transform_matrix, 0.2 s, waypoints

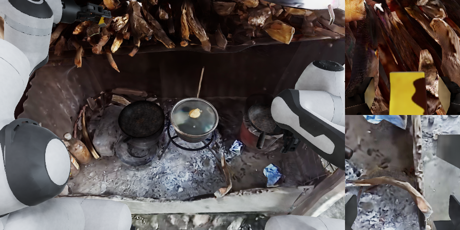R 328 -306 452, -3 -1 -100, -100 -1 3, 85. L 589 362 764, 70 -55 -46, -38 -83 41, 60. Camera -123 55 1099, 64 5 -76, 8 -100 0
right matrix: 0.009 -0.999 -0.033 0.328 -1.000 -0.009 -0.015 -0.306 0.014 0.033 -0.999 0.452; gripper: 0.085
left matrix: 0.602 -0.385 0.700 0.589 0.108 -0.829 -0.549 0.362 0.791 0.406 -0.457 0.764; gripper: 0.060

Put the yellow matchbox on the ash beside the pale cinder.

left matrix: 0.603 -0.380 0.701 0.593 0.112 -0.830 -0.546 0.361 0.790 0.408 -0.458 0.764; gripper: 0.058
